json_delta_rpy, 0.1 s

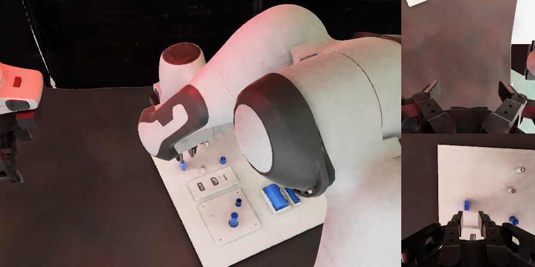R 466 -36 78, 2 0 -100, 43 -90 0, 24. L 324 256 289, -3 -3 -100, -100 -5 3, 85. Camera -128 -50 961, 59 -2 -81, -4 -100 0

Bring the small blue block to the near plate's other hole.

{"right": {"position": {"x": -0.1, "y": 0.4, "z": -0.4}}}
